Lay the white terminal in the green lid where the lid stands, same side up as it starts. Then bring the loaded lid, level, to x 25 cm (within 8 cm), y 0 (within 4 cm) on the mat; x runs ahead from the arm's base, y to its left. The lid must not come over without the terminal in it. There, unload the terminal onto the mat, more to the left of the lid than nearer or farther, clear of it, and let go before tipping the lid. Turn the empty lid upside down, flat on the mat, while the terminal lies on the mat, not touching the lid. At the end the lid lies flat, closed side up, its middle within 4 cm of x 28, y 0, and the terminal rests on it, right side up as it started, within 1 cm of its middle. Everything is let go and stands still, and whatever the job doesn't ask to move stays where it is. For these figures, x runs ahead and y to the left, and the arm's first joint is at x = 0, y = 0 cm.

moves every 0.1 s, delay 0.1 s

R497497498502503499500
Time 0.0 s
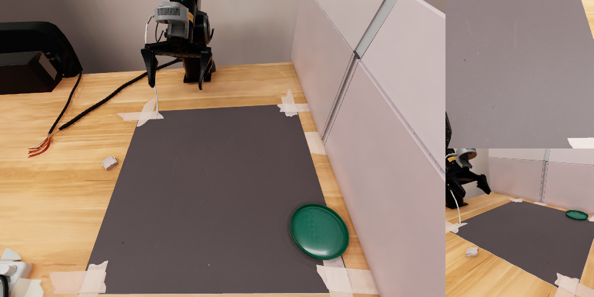C551 R469569352491550414401487503100

R495494497504505497500
R490489491508510495500
R487483486509513493500
R483483480510516491460
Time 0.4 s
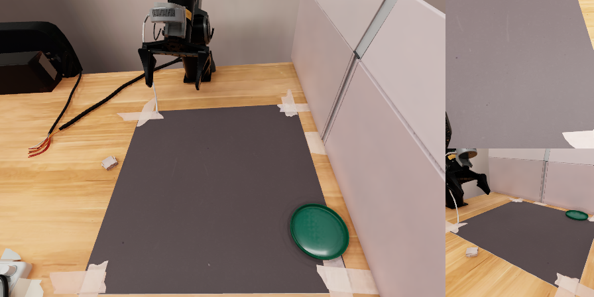C551 R467568351487557419401489509100

R481484476510517491460
R479488473510518492473
R477491470510518493492
R474498469510518493500
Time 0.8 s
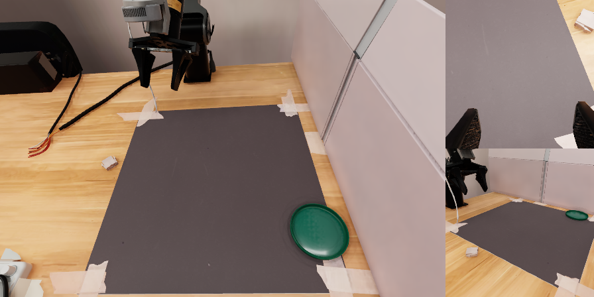C551 R461564344479568430404498526060

R472503467511518493500
R471509467510518493500
R471512467509518493500
R478510476506513496500
